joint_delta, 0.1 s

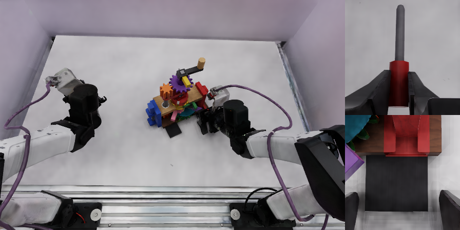R joints 22 93 27 32 -4 -2, 339 -154 19, 73 38 -57, 46 -89 -1, 67. L joints -19 85 32 28 -43 -36, 386 283 110, 84 43 -32, 52 -80 30, 16. Camera -2 3 704, 46 -3 -89, 0 -100 3

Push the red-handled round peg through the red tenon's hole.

R505504504500507506459 L500500500500500500484
